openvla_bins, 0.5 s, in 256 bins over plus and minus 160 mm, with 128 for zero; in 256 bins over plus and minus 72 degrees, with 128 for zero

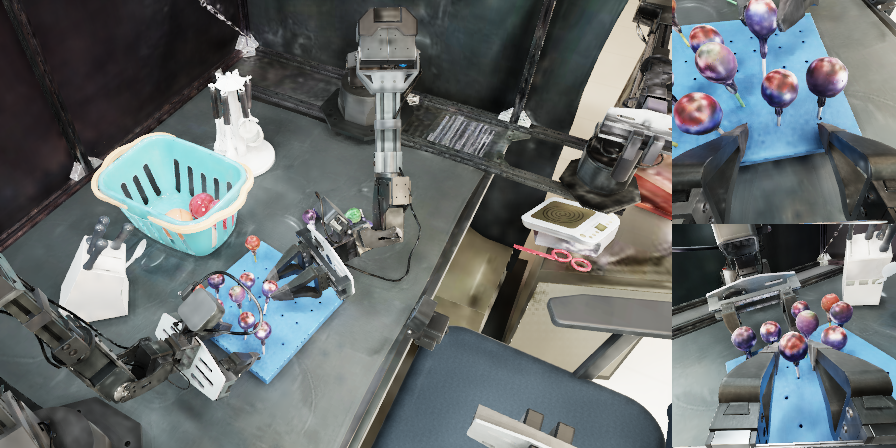R -99 101 866, -86 39 -32, -50 -56 67, 24. L -153 187 857, 58 -4 81, 70 54 -47, 63. Camera 782, 1 -68 -73

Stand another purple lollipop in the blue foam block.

129 129 131 129 129 126 0 128 127 127 128 128 128 255
